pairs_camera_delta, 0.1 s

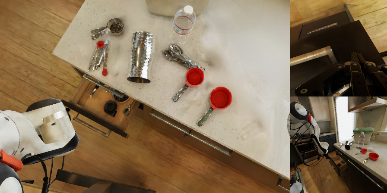R -329 60 1094, 16 -12 98, -69 -72 3, 0. Camera 884, 1 -19 -98

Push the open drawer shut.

position x=+40 y=-65 z=+26 rotation rx=+6.3 ry=+3.1 rz=+0.0
